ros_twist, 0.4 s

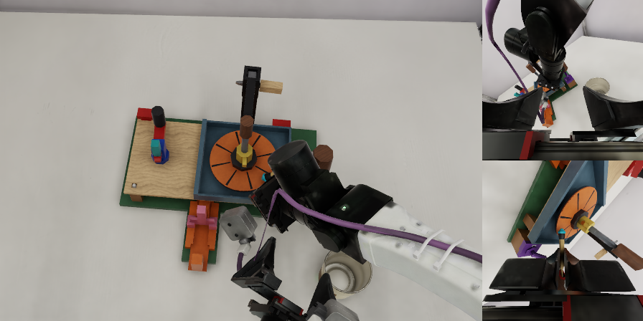R 339 -86 113, 55 31 -78, 57 54 62, 9. L 160 -86 202, 89 -46 1, -42 -82 -40, 91. Camera -12 22 863, 44 -4 -90, -1 -100 4

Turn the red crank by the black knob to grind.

right_twist: {linear: {x: 0.004, y: -0.003, z: -0.001}, angular: {x: 0.05, y: 0.32, z: -0.32}}
right_gripper: {position: 0.000}
left_twist: {linear: {x: 0.000, y: 0.000, z: 0.000}, angular: {x: 0.00, y: 0.00, z: 0.00}}
left_gripper: {position: 0.091}
